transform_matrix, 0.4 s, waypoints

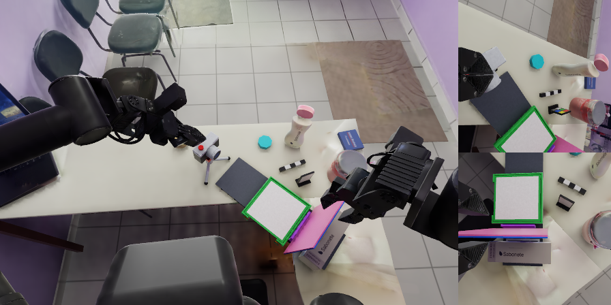R 237 -322 298, 3 4 -100, -66 -75 -6, 35. L 477 -2 218, 13 -63 -77, -98 -21 0, 0. Camera 81 -72 919, 45 -2 -89, -4 -100 0
right matrix: 0.750 -0.660 0.034 0.237 -0.661 -0.749 0.044 -0.322 -0.004 -0.056 -0.998 0.298; gripper: 0.035
left matrix: 0.160 -0.978 0.132 0.477 -0.750 -0.207 -0.629 -0.002 0.642 0.002 -0.767 0.218; gripper: 0.000

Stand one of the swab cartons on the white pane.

right matrix: 0.577 -0.795 0.186 0.297 -0.815 -0.545 0.198 -0.337 -0.056 -0.265 -0.962 0.317; gripper: 0.036
left matrix: 0.161 -0.978 0.133 0.477 -0.749 -0.209 -0.629 -0.002 0.642 0.001 -0.766 0.218
